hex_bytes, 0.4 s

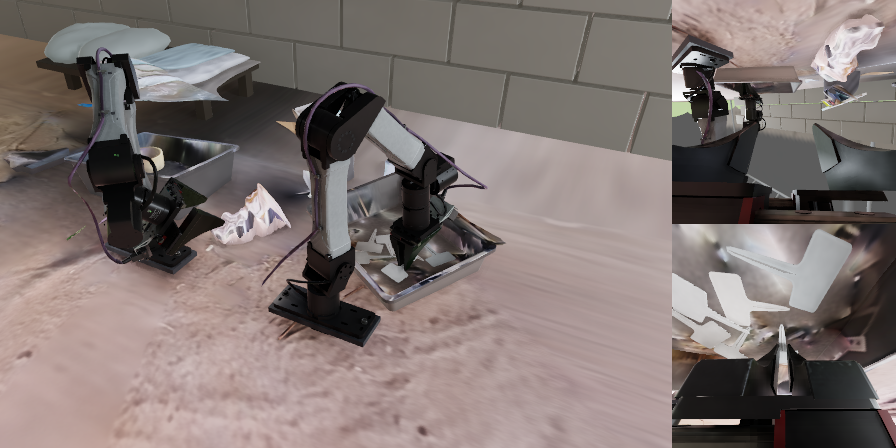R 149 740 958, 9 99 9, 67 0 -74, 12. L -261 593 934, 60 68 42, -52 -6 85, 87. Camera 790, 0 56 83, 100 1 0

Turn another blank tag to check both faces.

800800800800800800A9C800800800800800800000
